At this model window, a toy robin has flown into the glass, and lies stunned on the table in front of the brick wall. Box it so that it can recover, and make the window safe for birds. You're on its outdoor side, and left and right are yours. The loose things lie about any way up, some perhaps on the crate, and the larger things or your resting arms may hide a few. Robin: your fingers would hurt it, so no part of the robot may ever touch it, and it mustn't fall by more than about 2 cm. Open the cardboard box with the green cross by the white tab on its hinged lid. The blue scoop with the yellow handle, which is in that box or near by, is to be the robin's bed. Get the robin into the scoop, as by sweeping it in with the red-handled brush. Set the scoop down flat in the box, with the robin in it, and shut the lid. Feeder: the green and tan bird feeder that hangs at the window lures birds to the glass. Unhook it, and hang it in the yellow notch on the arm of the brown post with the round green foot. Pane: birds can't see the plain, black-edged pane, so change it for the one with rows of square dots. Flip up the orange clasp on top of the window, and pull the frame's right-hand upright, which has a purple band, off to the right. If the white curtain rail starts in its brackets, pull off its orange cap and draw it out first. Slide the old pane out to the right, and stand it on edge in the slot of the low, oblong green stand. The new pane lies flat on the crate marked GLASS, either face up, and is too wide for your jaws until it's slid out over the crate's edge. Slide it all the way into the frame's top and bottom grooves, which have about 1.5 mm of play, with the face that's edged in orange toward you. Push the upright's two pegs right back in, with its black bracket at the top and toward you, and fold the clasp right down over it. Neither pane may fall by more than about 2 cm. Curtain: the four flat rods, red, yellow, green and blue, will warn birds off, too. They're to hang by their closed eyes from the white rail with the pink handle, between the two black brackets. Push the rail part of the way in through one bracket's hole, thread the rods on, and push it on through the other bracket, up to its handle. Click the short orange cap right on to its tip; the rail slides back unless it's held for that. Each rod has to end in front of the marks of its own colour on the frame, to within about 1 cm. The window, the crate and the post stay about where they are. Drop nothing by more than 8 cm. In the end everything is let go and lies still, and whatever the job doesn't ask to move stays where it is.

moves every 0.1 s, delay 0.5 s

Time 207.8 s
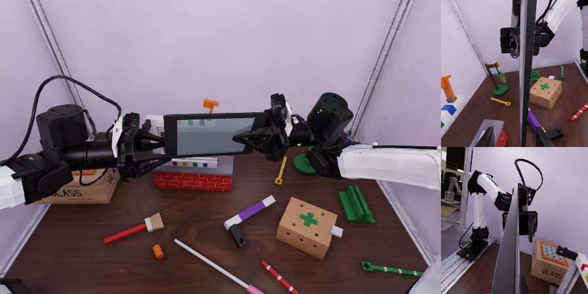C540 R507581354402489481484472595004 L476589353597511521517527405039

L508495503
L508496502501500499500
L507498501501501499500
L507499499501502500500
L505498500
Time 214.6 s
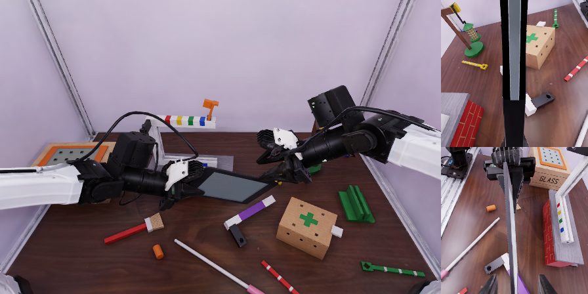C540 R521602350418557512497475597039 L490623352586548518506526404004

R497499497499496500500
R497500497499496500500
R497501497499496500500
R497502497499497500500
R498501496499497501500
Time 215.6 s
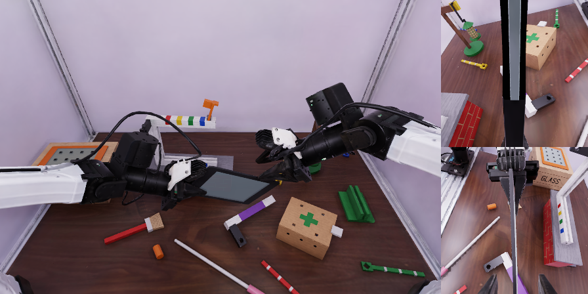C540 R521602350419558512495473596039 L490623353586549518506525403004

hold
hold
hold
R491507505500503501500
R481514509500505502500
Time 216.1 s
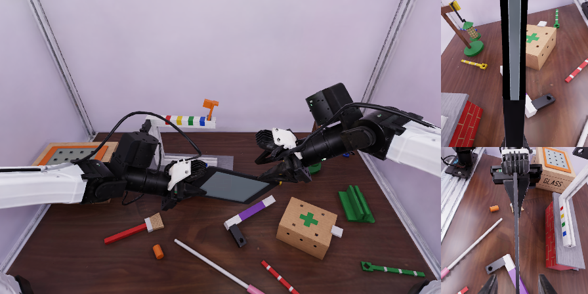C540 R520601349418556510493474596039 L490623353586549518506525403004

R475521509499504501500
R475526510498505499500
R481523512498505498500
R486519510499505499500
R489517509499505499500
R491517508499505498500
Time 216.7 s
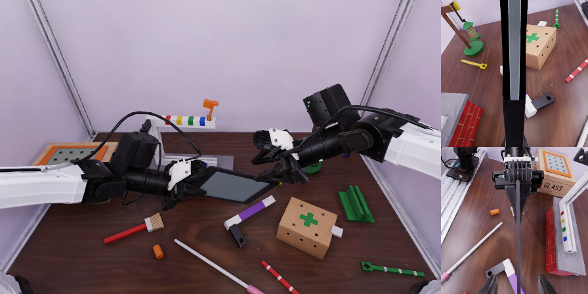C540 R516602348417554508492473596039 L490623353586549518506525403004

R491515508500504498500
R492513508500504498500
R493511509501504498500
R493510508501504498500
R493509507501503498500
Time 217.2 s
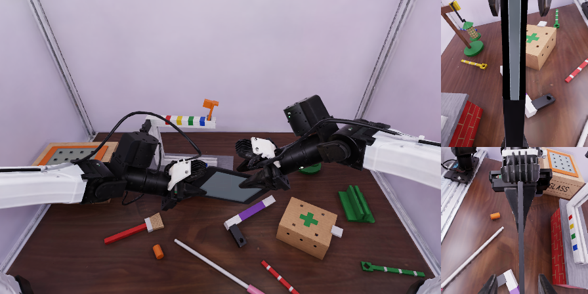C540 R509607349417555507492475597039 L490623353586549518506525403004

R494508507501503498500
R496505508501504498500
R498503509501504499500
R498501509502504499500
R499500509502504500500
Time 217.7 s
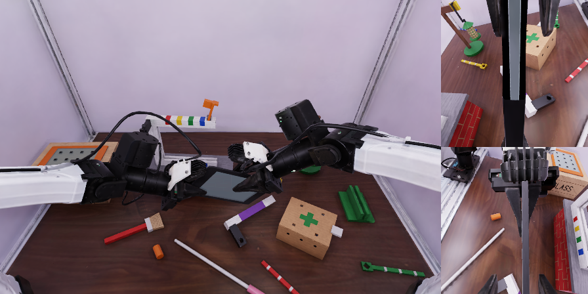C540 R506610349417556506490476597039 L490623353586549518506525403004

R499501509501504500500
R499500509501504500500
R499500506501503500500
R500500504
R500499502501501500461
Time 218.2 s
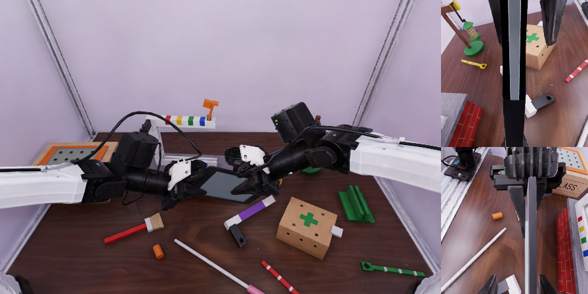C540 R506611348418557505490476597039 L490623353586549518506525403004

R500499501500500500461
R500499500500500500479
hold
hold
hold
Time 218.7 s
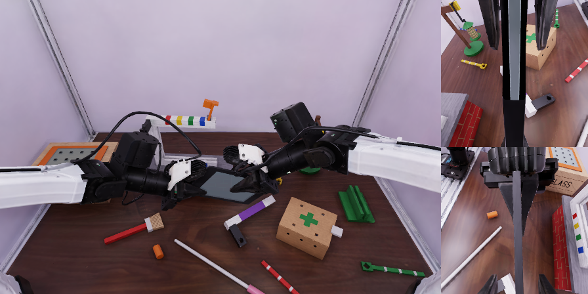C540 R505612350418557509493475597031 L490623353586549518506525403004

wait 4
L500500501500500500531
L500500500500500500531
L499501500500500500524
R499496500 L496509497497500502500
R499494500 L495512496496500504500
R499494500 L495513496496500504500
R499494500 L482515488494502506500
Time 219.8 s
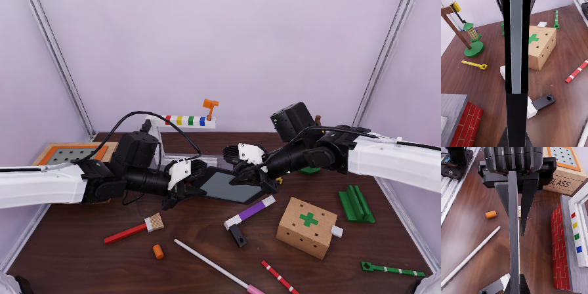C540 R505612351419558509493476597004 L491622353586547519506526404021

R499494501 L469517481492504507500
R499494500 L466516478492505507500
R499494500 L465499484495502504500
R499494501 L470485489499501501500
R499494501 L476481495501499499500
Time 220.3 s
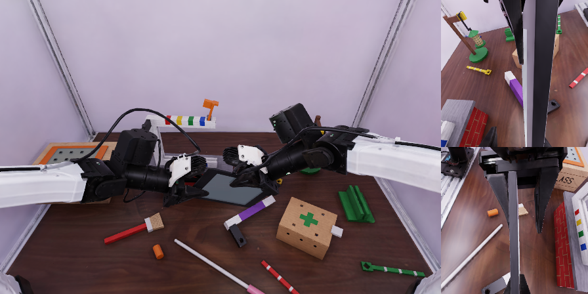C540 R506613350419559508493477597004 L491621353587546519506527404034

R499494500 L481482499502498499500
R511495506498507500497 L489492499
R524497510494514498497 L493499498
R537497515491520497497 L496501498
R548503518488525495497 L496500499
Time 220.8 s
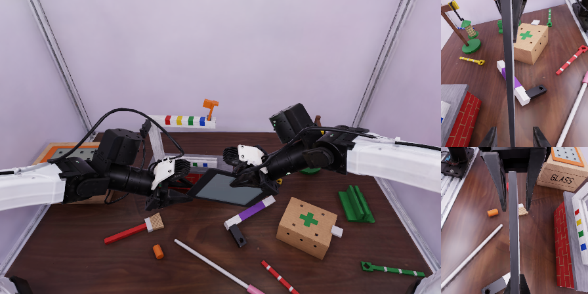C540 R506613350419559508493477597004 L482619350586549516504524403034

R542513514488521494497 L496499499
R543524511485522492497 L496499499
R545531509483522491497 L497499500
R552532512481526491497 L498498500
R557528515482528491497
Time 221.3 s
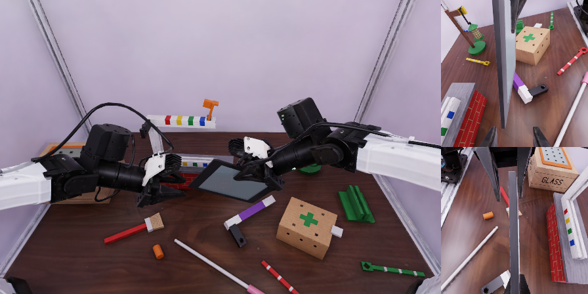C540 R511606354419555517505477597004 L479616350586548517506525403034

R556525514482528491497
R554526512482528492497
R552521513483528493497
R551513515485527494497
R540511511488521495497
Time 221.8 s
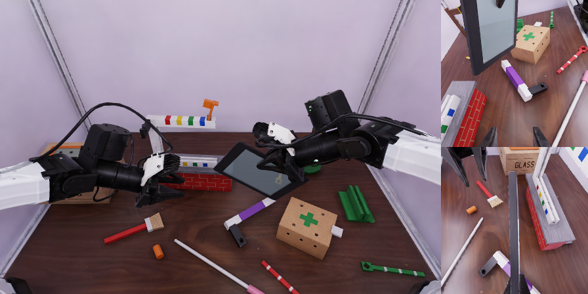C540 R526605360426559531530487595004 L478616350586549518506525403034

R540509512488522495497
R542509512488523496497
R549512515487526495497
R554516516487528494497
R541516510488521495497
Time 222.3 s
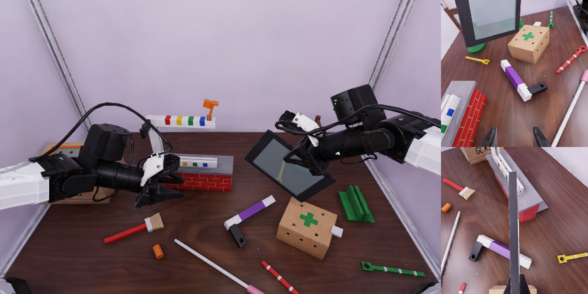C540 R542606366439566544556497583004 L478616349586549517506525403034

R540520506488520495497
R543523505488521495497
R538522504489519495497
R542526504488521494497
R544530503486521494497
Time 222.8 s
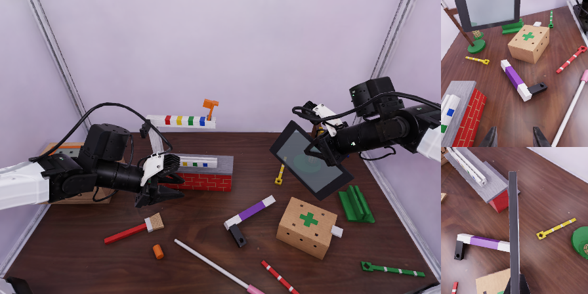C540 R557606372453571552575501566004 L478616349586549517506525403034

R541530502486519494497
R546533502485521494497
R547535501485522494497
R540532499486519495497
R544533499486521495497
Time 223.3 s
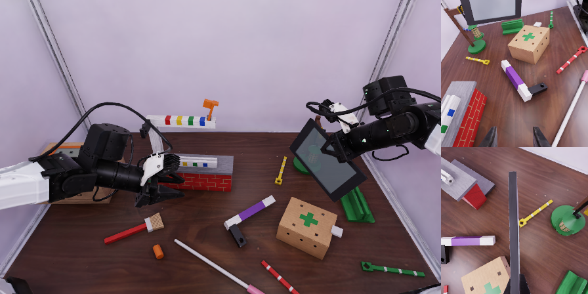C540 R567608375463574556585503553004 L478616350586549517506525403034

R546535498484522495497
R541534497485520495497
R545535496484521495497
R546533496485522495497
R541529495486519495497
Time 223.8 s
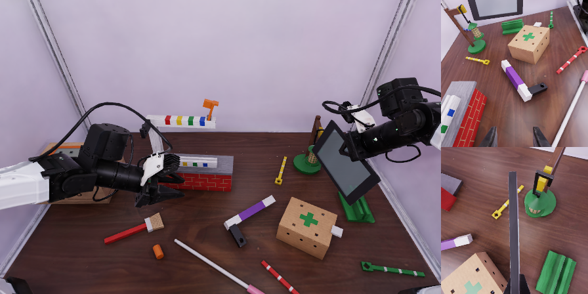C540 R582612378478579557595503531004 L478616350586549517506525403034

R541528496486519495497
R537525497488517496497
R532521496489515497497
R527523499491512497497
R520524502494509497497
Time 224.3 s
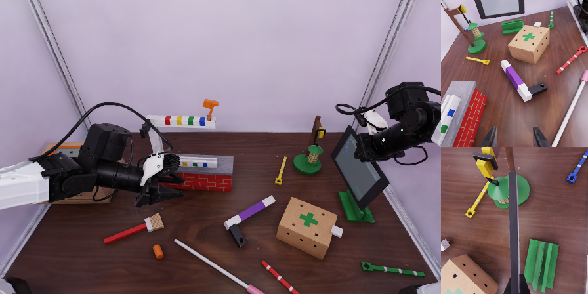C540 R596618379492584553599503510004 L478616350586549517506525403034

R515522502495507497497
R512523499494506497497
R510526494492505498497
R509530490490505498497
R508532488490504498497
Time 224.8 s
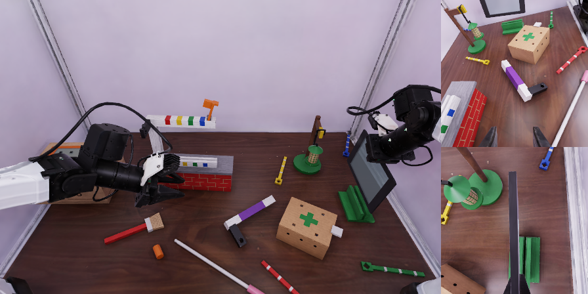C540 R603622381499587550600502498004 L478616350586549517506525403034

R508534486489504498497
R507536484488504498497
R507534485489504498497
R507531486490504498497
R507529487490504498497
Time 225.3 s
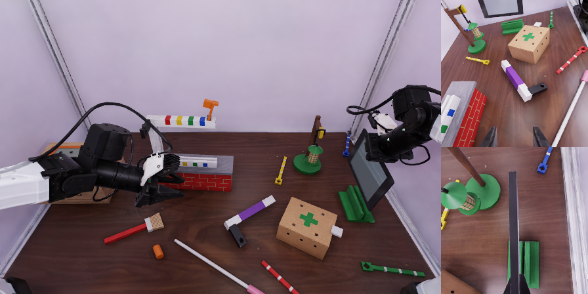C540 R604622383500586551600502497004 L478616350586549517506525403034

R507526488490504498497
R508525488491504498497
R508525488491504498497
R507525488491504498497
R507523489491504498497
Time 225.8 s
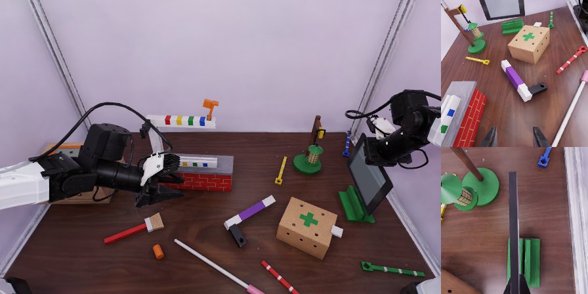C540 R604625382500587549600502497004 L478616350586549517506525403034

R505516492493503498497
R504508494496502499497
R502503495
R501501495
R500500496
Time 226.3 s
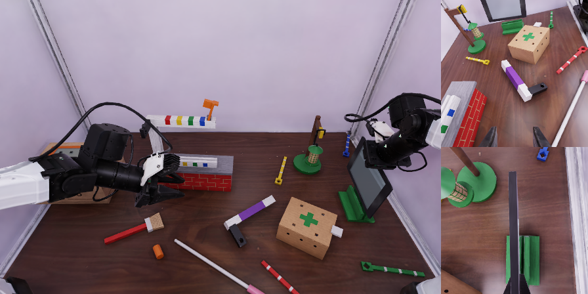C540 R605630380501589545600501495004 L478616350586549517506525403034

R500499497
R500499498
hold
R500498500
R499498500
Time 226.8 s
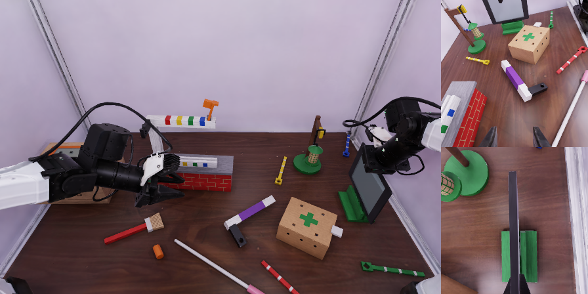C540 R606632379503591542600500493004 L478616350586548517506525403034

R499498500
R499498500
R499498500
R499498500
R499498500
R499498500
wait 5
R499508498499500500497
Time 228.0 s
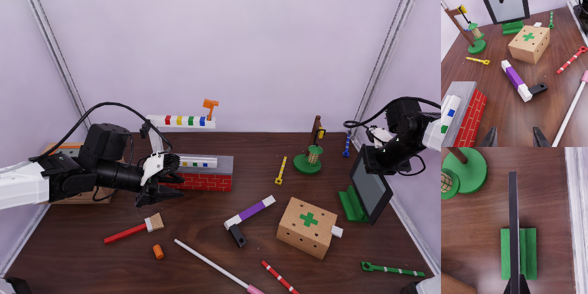C540 R606632379503591541600500493004 L478616350586548517506525403034

R499515497497500500497
R498516497
R499512502
R498510507
R499510510
R499510511
R500510511
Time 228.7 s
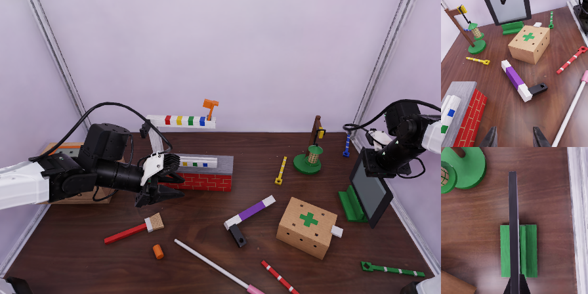C540 R606635376503592538600500493004 L478616350586548517506525403034

R500510512502500500497
R500511513503500500497
R499512512
R499513510501500500497
R499511509
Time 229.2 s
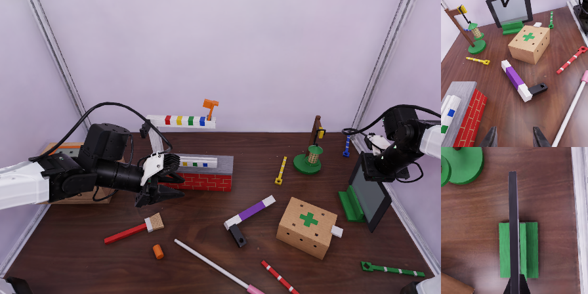C540 R606637376503592539600500493004 L478616350586548517506525403034

R499509508
R499508507
R499507507
R499506507
R499506507
